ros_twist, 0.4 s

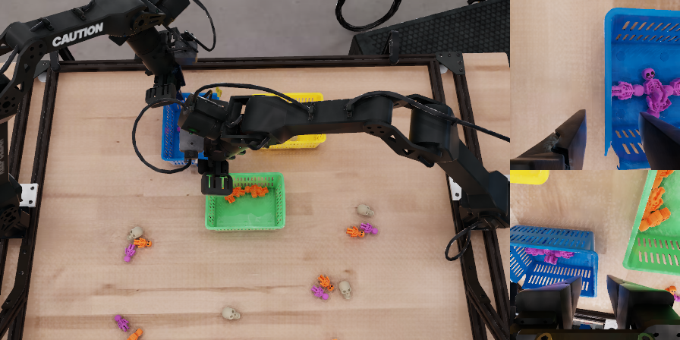R 117 82 77, 12 49 -86, -99 0 -14, 29. L 269 130 78, -13 -30 -94, -99 0 14, 29. Camera -271 -28 1006, 36 0 -93, -2 -100 -1

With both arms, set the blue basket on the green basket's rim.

right_twist: {linear: {x: 0.006, y: 0.013, z: -0.020}, angular: {x: 0.00, y: 0.00, z: 0.00}}
right_gripper: {position: 0.030}
left_twist: {linear: {x: -0.004, y: -0.009, z: -0.025}, angular: {x: 0.00, y: -0.01, z: 0.00}}
left_gripper: {position: 0.030}
